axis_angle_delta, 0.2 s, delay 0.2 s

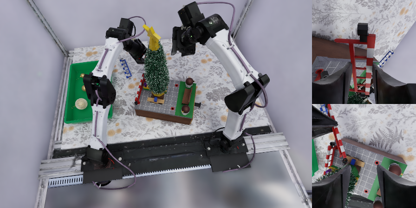R 385 -103 292, 57 20 -79, 0 -97 -24, 47. L 467 29 174, 24 -54 -81, 37 -72 59, 34. Camera -167 44 881, 46 -3 -89, -11 -99 -2

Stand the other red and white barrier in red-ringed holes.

right gripper: 4.7
left position: 0.8 -9.6 2.0; rotation: -0.92 0.38 -0.04 32.4; gripper: 0.0
